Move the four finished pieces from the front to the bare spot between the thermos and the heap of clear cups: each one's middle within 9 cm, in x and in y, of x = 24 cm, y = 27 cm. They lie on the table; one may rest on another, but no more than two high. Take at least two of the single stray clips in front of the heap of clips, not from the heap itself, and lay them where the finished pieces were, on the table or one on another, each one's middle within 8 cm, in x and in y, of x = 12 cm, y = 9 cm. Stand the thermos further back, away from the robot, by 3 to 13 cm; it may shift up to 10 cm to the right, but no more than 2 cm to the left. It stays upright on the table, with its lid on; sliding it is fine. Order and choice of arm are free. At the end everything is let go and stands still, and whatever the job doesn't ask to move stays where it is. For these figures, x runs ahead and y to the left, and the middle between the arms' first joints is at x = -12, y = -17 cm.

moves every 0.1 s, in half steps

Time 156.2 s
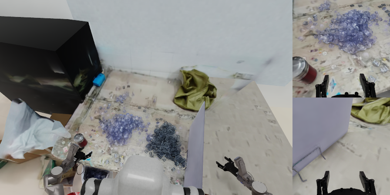C552 R640773322466556576590497542070e604729215 L392776337534559573590503456071e406735215

L492510506498498499500e496506505
L470536519497492497500e485518523
L440572535493486496500e473532544
L421604546487482496500e463542566
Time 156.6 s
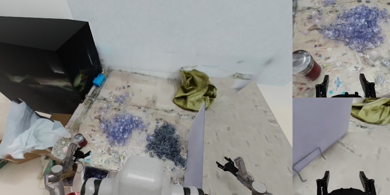C552 R640773322466556576590497542070e604729215 L386783341531561573592501460071e403738219

L410622554480480499500e456544583
L408628553477480502500e456540592
L408620547478482506500e458530592
L413602536477484508500e462520583
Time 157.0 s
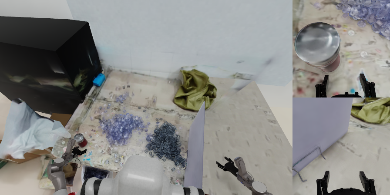C552 R640773322466556576590497542070e604729215 L365810351518574565597499475071e394746237

L427574523481486507500e471510567
L454542516488492505500e482504543
L480520505495496503500e493502519
L495506503
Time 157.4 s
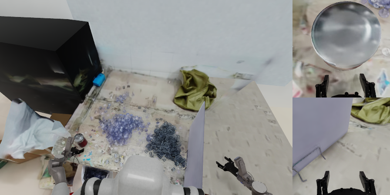C552 R640773322466556576590497542070e604729215 L356818354512579561598500481071e391747245

hold
hold
hold
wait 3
L504502509500500500479
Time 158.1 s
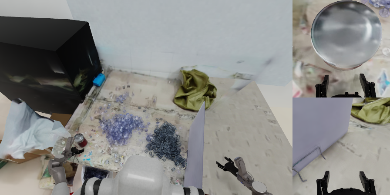C552 R640773322466556576590497542070e604729215 L357818354512579561598500481068e391747246

L508502523500500500479
L508502525500500500486
L505500526
L503500526
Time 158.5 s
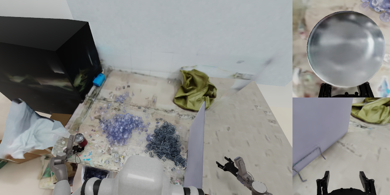C552 R640773322466556576590497542070e604729215 L358819359512578561598500481051e391748249

L504498530
L504498532
L504498532
L504498524
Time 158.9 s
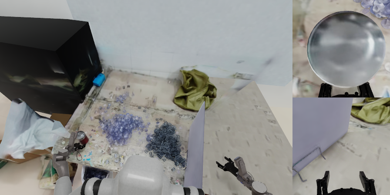C552 R640773322466556576590497542070e604729215 L359818364512578561598500481051e390749254

L502498521
L503500526
L504498530
L504498530
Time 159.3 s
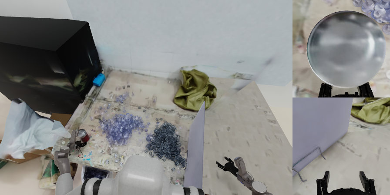C552 R640773322466556576590497542070e604729215 L360819369512579561598500481051e390750257

L504498532
L502498523
L499488504
L495482486
